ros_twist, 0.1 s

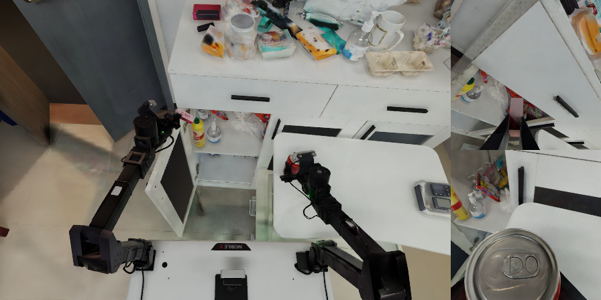R 335 -245 90, 87 15 -47, 17 -99 0, 66. L 434 200 247, 89 -32 -33, 2 -69 73, 9. Camera -107 41 949, 50 -2 -87, 0 -100 2

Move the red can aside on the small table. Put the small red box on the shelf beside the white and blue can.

right_twist: {linear: {x: 0.001, y: 0.002, z: -0.067}, angular: {x: -0.01, y: 0.03, z: 0.00}}
right_gripper: {position: 0.053}
left_twist: {linear: {x: -0.015, y: -0.201, z: -0.187}, angular: {x: 0.75, y: 0.08, z: -0.16}}
left_gripper: {position: 0.000}
